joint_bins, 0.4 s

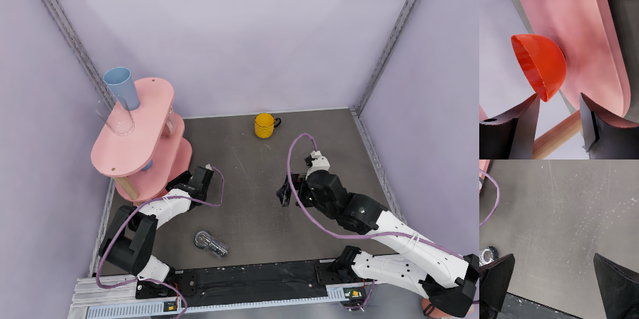R joints 47 51 54 -38 20 38, 215 -130 224, 75 33 -57, 16 -93 -34, 89. L joints -28 89 45 -19 -50 35, 322 302 87, 61 54 -58, -45 -37 -81, 43. Camera -138 42 972, 55 -2 -84, -7 -100 -2

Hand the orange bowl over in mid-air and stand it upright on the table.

128 128 128 128 128 128 255 151 141 121 157 142 149 121
